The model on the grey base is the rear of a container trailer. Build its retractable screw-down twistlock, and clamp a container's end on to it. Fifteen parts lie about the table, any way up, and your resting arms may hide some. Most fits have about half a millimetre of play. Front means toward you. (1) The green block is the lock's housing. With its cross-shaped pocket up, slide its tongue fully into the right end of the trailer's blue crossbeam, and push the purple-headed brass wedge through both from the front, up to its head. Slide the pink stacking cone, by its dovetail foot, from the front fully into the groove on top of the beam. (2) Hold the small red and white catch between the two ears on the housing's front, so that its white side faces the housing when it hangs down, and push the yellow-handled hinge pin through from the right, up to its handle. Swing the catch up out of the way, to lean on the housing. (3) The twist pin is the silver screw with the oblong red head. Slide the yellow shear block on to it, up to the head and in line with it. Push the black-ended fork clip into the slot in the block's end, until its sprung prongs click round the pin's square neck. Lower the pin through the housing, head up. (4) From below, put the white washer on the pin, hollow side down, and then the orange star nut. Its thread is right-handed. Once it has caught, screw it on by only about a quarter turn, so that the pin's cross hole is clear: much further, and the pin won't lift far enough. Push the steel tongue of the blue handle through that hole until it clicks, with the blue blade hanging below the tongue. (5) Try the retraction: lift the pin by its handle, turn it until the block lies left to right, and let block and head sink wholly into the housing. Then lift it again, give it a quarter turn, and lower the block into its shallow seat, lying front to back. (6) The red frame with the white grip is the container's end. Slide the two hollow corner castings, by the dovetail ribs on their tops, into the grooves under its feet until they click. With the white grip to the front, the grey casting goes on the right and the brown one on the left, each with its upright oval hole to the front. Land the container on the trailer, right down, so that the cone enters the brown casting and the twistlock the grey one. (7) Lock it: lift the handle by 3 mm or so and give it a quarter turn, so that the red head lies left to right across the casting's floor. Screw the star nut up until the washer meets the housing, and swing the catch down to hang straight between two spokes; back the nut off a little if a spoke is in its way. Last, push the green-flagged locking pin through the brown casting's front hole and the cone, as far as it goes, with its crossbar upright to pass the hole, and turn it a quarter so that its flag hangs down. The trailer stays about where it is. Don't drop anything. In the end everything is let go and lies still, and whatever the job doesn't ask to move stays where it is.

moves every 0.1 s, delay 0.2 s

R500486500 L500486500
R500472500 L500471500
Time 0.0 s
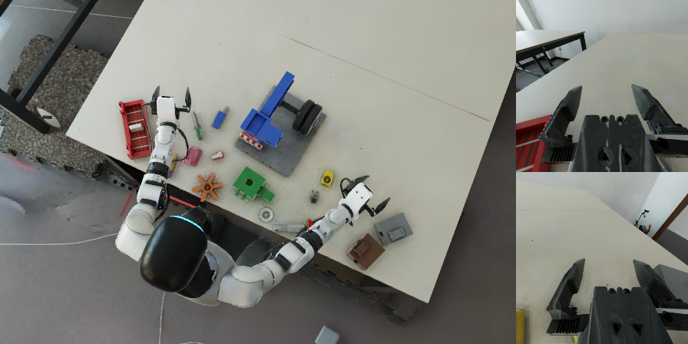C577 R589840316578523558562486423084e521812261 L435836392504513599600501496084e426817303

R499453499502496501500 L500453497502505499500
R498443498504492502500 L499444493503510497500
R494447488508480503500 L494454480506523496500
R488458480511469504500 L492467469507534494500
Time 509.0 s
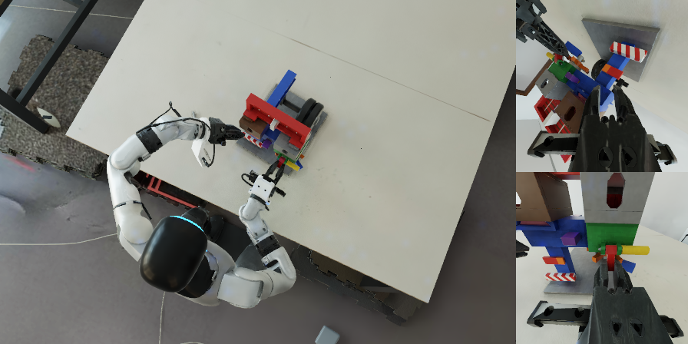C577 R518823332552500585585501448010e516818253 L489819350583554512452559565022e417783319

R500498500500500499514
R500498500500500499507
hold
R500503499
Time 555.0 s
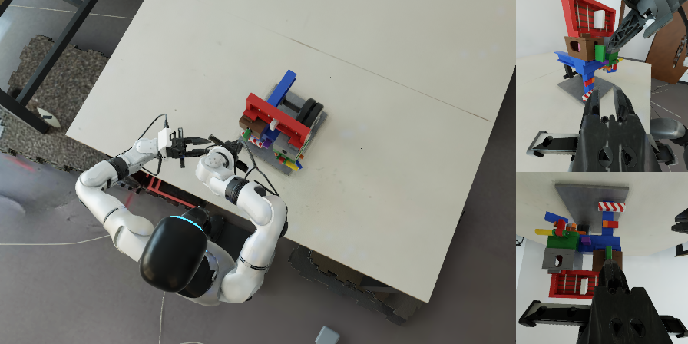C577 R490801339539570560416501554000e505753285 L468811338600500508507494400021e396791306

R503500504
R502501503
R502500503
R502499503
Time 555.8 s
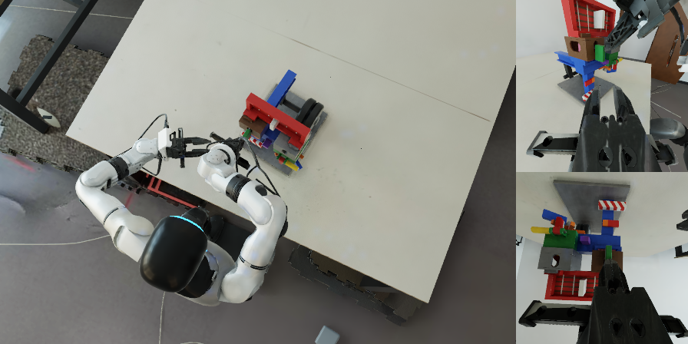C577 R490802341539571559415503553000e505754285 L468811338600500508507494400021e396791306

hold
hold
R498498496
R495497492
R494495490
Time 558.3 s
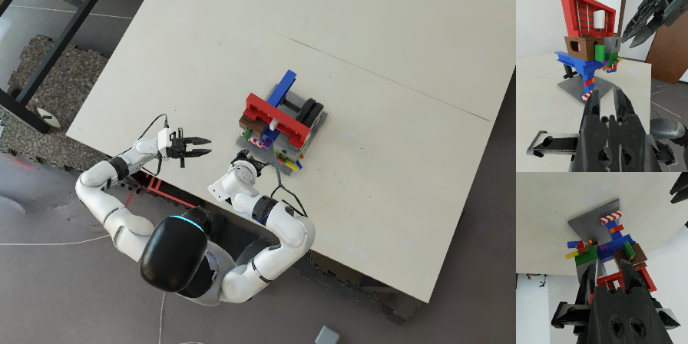C577 R499799326515581556441462571040e522753271 L468811338600500508507494400021e396791306

R498500494502501506500
R496500499
R498500500
hold
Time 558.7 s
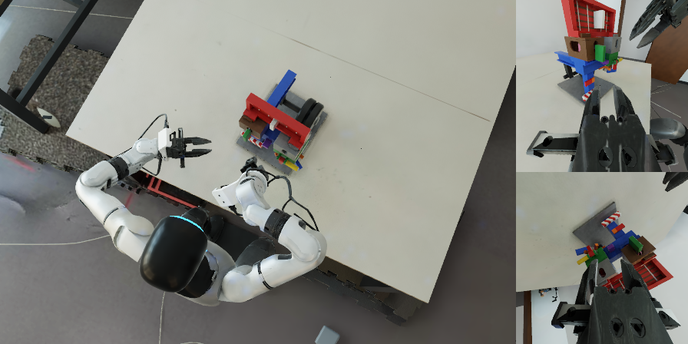C577 R500799322510581558449454573040e527754266 L468811338600500508507494400021e396791306

R498500500
hold
hold
hold
hold
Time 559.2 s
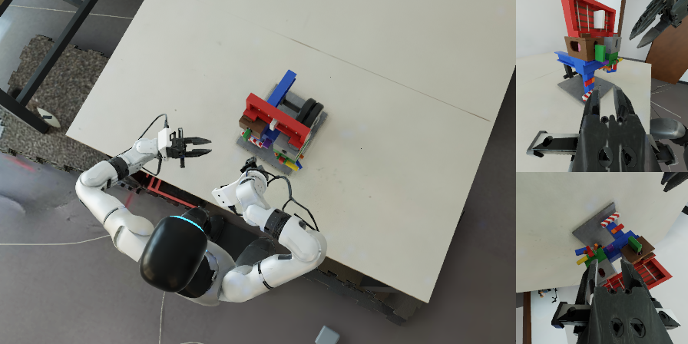C577 R500799322509581558449453572040e527755266 L468811338600500508507494400021e396791306

hold
hold
hold
hold
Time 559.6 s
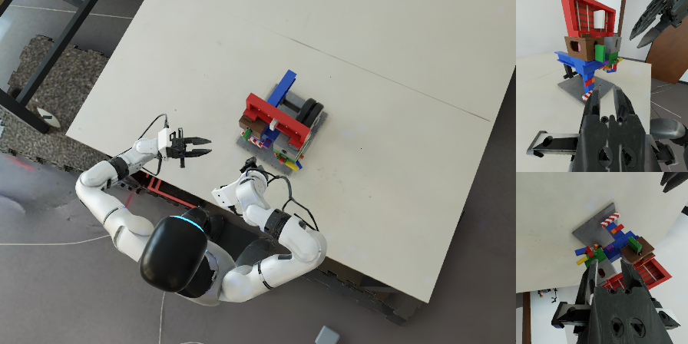C577 R500799322509581558449453572040e527755266 L468811338600500508507494400021e396791306

hold
hold
hold
hold
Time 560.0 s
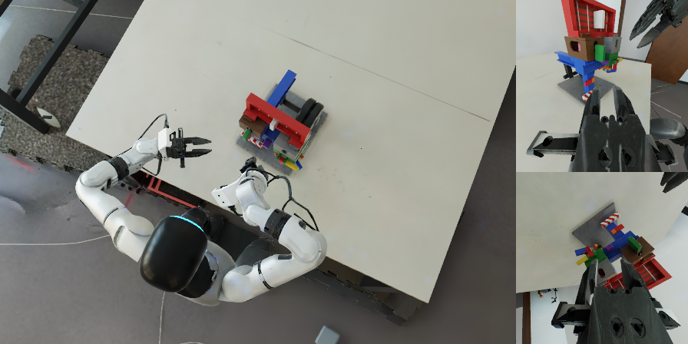C577 R500799322509581558449453572040e527755266 L468811338600500508507494400021e396791306

hold
hold
hold
hold
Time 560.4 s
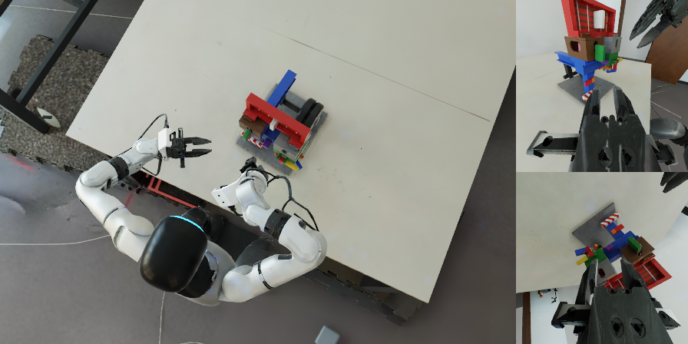C577 R500799322509581558449453572040e527755266 L468811338600500508507494400021e396791306

done
